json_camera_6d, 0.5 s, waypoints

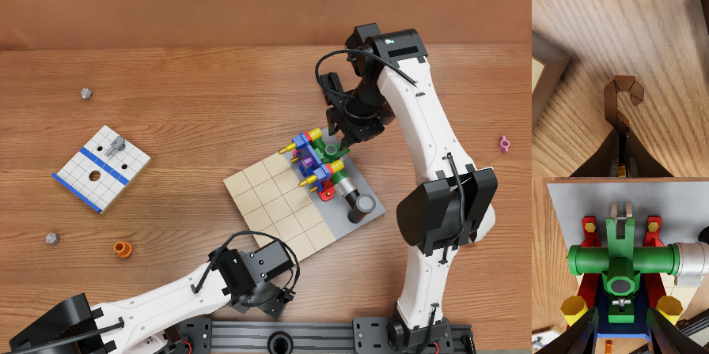R 150 -78 784, -23 46 86, 48 82 -31, 38. L -42 228 817, 4 30 95, -46 85 -25, 7. Camera 888, 0 -36 -93
{"right": {"position": [0.150, -0.078, 0.784], "rotation": [0.846, -0.338, 0.412, 0.480, 0.819, -0.314], "gripper": 0.038}, "left": {"position": [-0.042, 0.228, 0.817], "rotation": [0.887, 0.428, -0.172, -0.459, 0.854, -0.246], "gripper": 0.007}}

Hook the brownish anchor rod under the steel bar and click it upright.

{"right": {"position": [0.150, -0.078, 0.784], "rotation": [0.846, -0.338, 0.412, 0.480, 0.819, -0.314], "gripper": 0.039}, "left": {"position": [-0.045, 0.159, 0.781], "rotation": [0.969, -0.148, -0.200, 0.131, 0.987, -0.093], "gripper": 0.000}}
